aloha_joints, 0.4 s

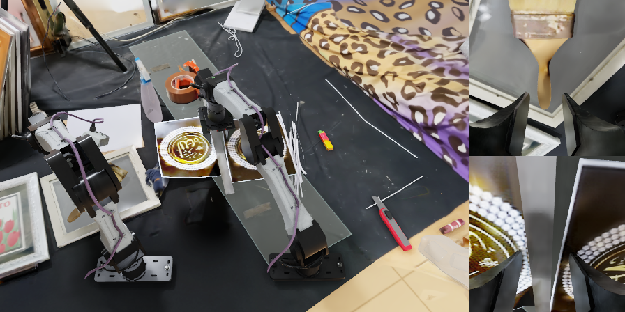R joints 28 152 141 -68 4 16, 458 9 20, 19 3 -98, 19 -98 1, 54. L joints 40 90 65 -60 17 70, 224 390 98, 24 -17 -95, -52 -85 2, 39. Camera -415 -24 1040, 61 -1 -79, -2 -100 0
[0.691, 1.564, 1.131, -1.052, 0.294, 1.221, 0.45, 0.491, 2.659, 2.466, -1.195, 0.069, 0.286, 0.62]

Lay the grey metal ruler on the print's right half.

[0.691, 1.564, 1.131, -1.052, 0.294, 1.221, 0.45, 0.492, 2.668, 2.491, -1.209, 0.071, 0.285, 0.57]
